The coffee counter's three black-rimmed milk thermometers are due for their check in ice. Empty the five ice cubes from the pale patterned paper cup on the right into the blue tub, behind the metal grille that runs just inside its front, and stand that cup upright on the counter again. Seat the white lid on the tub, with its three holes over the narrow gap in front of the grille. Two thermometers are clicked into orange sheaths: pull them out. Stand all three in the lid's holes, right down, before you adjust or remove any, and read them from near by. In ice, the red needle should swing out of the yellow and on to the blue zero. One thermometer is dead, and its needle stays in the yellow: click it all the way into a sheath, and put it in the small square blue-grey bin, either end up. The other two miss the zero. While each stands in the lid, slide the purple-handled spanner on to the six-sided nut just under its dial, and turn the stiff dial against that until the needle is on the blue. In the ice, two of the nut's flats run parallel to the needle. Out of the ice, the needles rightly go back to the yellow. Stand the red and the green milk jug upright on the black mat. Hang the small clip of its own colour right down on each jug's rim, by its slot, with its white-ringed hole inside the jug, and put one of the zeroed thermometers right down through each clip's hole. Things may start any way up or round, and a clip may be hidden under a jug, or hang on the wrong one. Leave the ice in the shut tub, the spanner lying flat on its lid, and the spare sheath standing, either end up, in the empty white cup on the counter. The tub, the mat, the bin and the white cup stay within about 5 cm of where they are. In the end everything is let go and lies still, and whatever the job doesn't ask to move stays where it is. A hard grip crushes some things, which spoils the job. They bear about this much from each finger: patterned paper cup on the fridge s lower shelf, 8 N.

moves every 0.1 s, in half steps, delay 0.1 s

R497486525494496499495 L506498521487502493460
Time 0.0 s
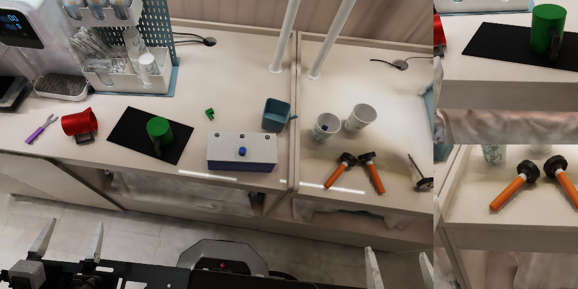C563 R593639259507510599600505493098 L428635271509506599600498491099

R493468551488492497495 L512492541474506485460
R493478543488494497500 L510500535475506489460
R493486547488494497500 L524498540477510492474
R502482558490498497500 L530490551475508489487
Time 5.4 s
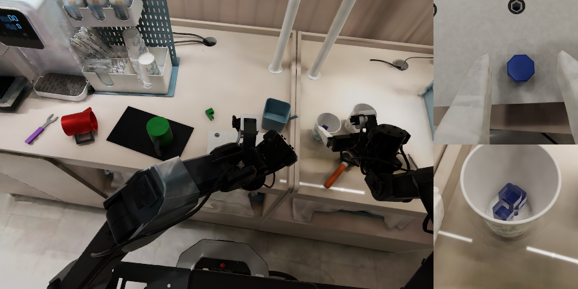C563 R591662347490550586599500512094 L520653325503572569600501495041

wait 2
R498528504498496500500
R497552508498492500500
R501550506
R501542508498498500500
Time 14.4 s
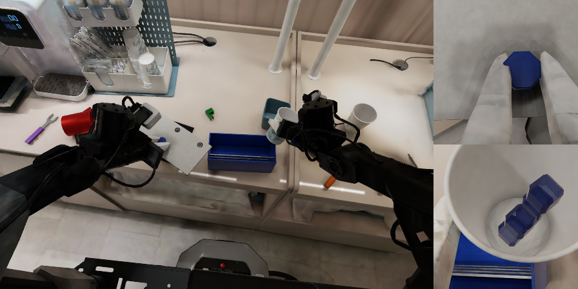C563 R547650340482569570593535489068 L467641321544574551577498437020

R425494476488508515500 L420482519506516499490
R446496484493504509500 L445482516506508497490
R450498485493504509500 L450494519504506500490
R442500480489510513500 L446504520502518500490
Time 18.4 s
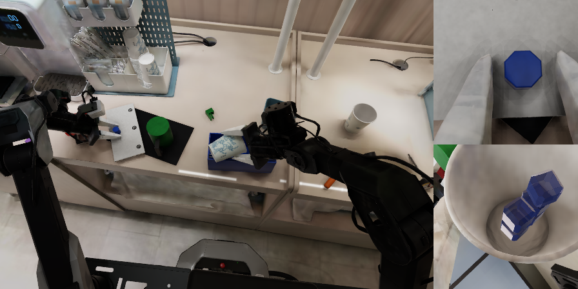C563 R509657328431564534537571440068 L419681353567571523533499406039

R498496500
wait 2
R502494500493500513500
R506492501487500526500
R515494508487502528500 L487476495
R519498512488504523500 L477450492500500502500
R513502507492502515500 L476446499
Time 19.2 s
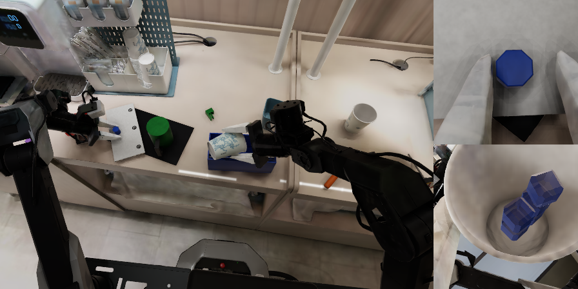C563 R509654328420552528523571434068 L419680351567572520533495406039

R513504505490500517500 L482444504506490501500
R513498507487500526500 L492444505506484501500
R513504509490502515500 L496454502506490501500
R513506509490502515500 L498470504506484501500
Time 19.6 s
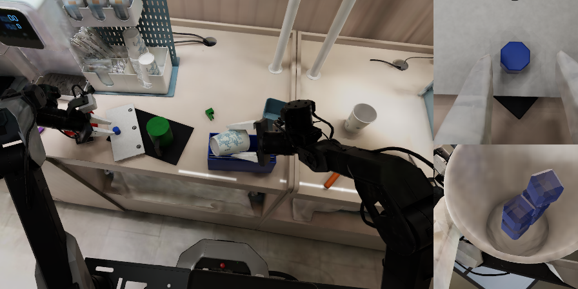C563 R511652329413543525514569429068 L417671352564572526539497408039

R513502507486502524500 L500486504502470502500
R517502508485502528500 L504490498502466502500
R521504510485502528500 L506480497504466502500
R513510507492500515500 L510482499504466502500
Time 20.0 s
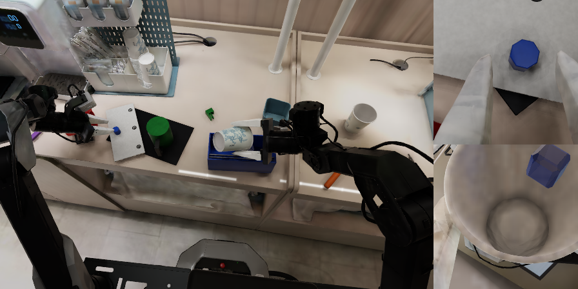C563 R512650330406527522500563423068 L415672353555573540562495422039

R506516503 L510484499504466502500
R504510500 L510486497504466502500
R502506500 L508484499504466502500
R502506500 L508484499504466502500
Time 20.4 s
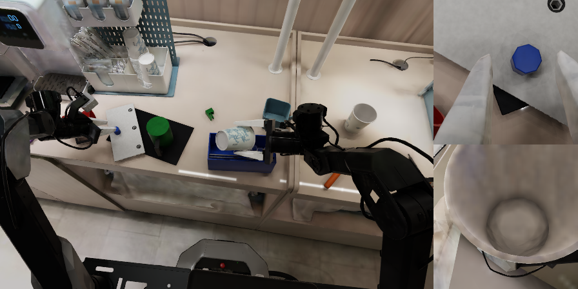C563 R513651330406526521500562422068 L416672353543574551580495440039

R502504500 L510484499504466502500
L510484499502466502500
L510484501502466502500
L510484501504466502500
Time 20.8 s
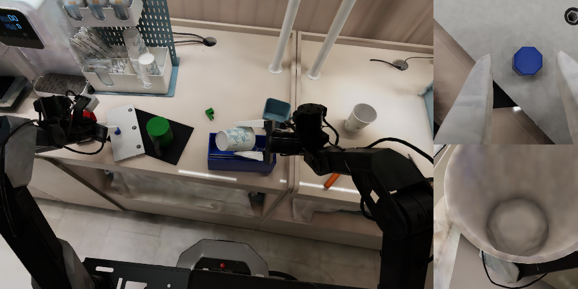C563 R513652330406526521500562421068 L416672353526575560594495465039

L510484501504466502500
L510484501504466502500
L510482503504466502500
L512484501502466502500
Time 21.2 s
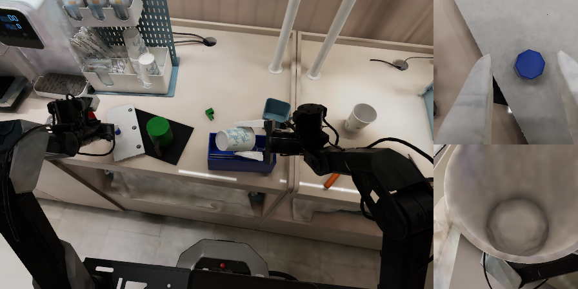C563 R513652330406526521500562421068 L416672353504576565600497497039

L512484501502466502500
L512486503502468500500
L511486505502468500500
L511486505502466502500
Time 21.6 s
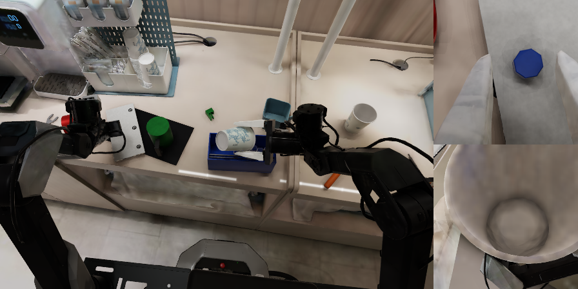C563 R513652330406526521500562421068 L416672352486577563597498525039

L513486505502466502500
L512490503500466500500
L510494503500466500500
L511492505500466500500
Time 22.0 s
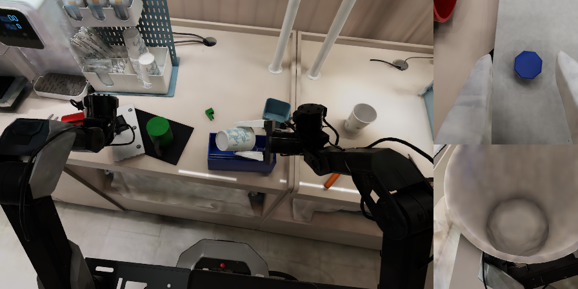C563 R513652330406526521500562421068 L417671352467576556585499552039

L511492505500466500500
L511490507500466500500
L511492507500466500500
L511492507500466500500
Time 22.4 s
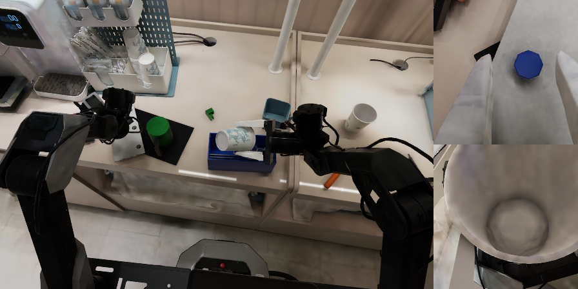C563 R513652330406526521500562421068 L417671351453577543567500574039

L509494505500466500500
L509492505500466500500
L509492505500466500500
L509492507500482500500
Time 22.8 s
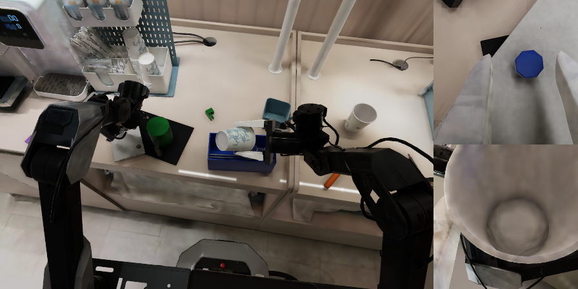C563 R513652330406526521500562421068 L418671351442576528544500590039

L507494509
L502492504
L502492504
L502492502
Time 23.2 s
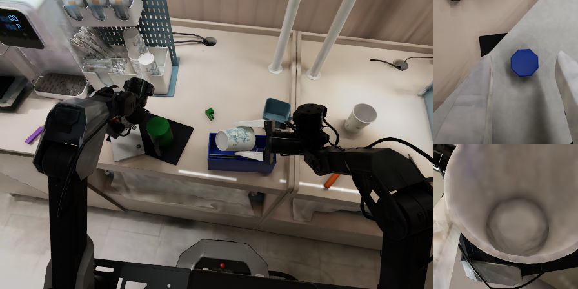C563 R513652330406526521500562421068 L419671352442577527543501590039

L502492502
L502492502
L502496502
L502496502
L500496500
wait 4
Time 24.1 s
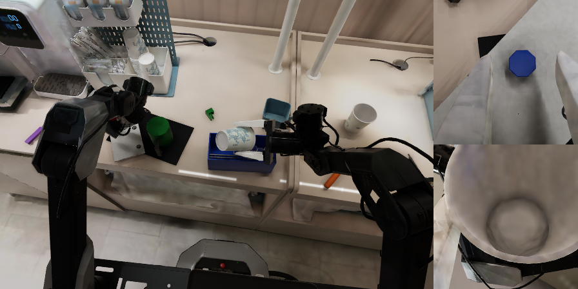C563 R513652330406526521500562421068 L419670352442576528543500590039

hold
R519496508511500487500 L502530502
R538492514522498476500 L504560502
R532484517516500484500 L504556498
R534482516518498482500 L494552497494500499500
R542492516523496473500 L483544506
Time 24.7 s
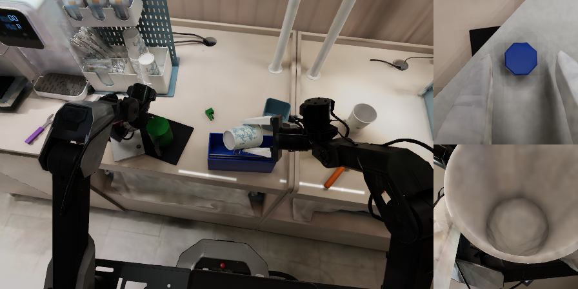C563 R520651332410537523512572431068 L420679353443577528544500590039

R550490519523496471500 L485528506498498500461
R552484521525498471500 L488516497496498500461
R551486521525498471500 L496508496498500500475
R550488519525496471500 L498504498500500500481
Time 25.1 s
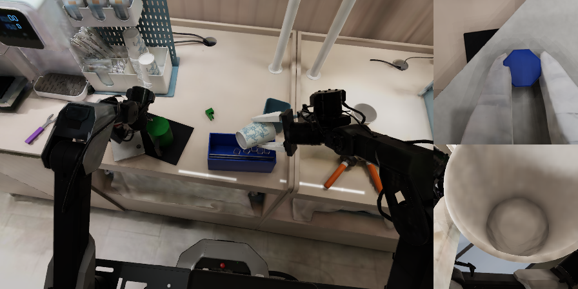C563 R530651335419551528531578445068 L418682353443577528544500590020

R550490519525496471500 L498504498500498500481
R550490519525496471500 L498504498500498500481
R544490515523496475500 L502474498498500500490
R540490514520498478500 L504444496498502500490
